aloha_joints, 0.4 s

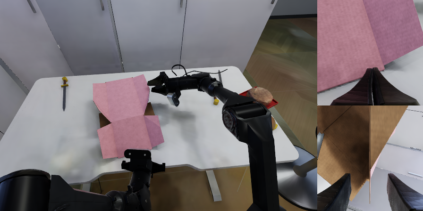R joints 7 135 -107 -96 -62 -29, 524 -20 112, 26 92 -30, -8 33 94, 41. L joints -75 104 -39 -85 -53 30, 253 17 29, 86 -12 -50, -14 -99 0, 0. Camera -15 -10 607, 65 -5 -76, -7 -100 0
[-1.313, 1.807, -0.682, -1.479, -0.930, 0.528, 0.00, 0.125, 2.358, -1.863, -1.684, -1.083, -0.500, 0.41]

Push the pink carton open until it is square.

[-1.284, 1.851, -0.682, -1.416, -0.922, 0.466, 0.00, 0.169, 2.408, -1.933, -1.671, -1.052, -0.474, 0.40]
